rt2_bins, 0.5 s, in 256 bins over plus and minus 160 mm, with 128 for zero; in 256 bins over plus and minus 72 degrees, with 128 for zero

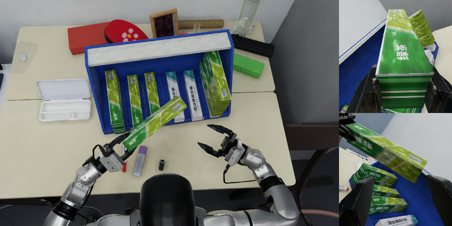R 260 -124 243, 38 90 21, 66 -42 62, 60. L 256 100 232, 64 -77 4, -62 -55 -57, 34. Camera -12 6 1035, 40 -3 -91, -3 -100 1

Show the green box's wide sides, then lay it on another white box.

0 115 144 133 118 118 151 69 103 136 139 146 122 105 181
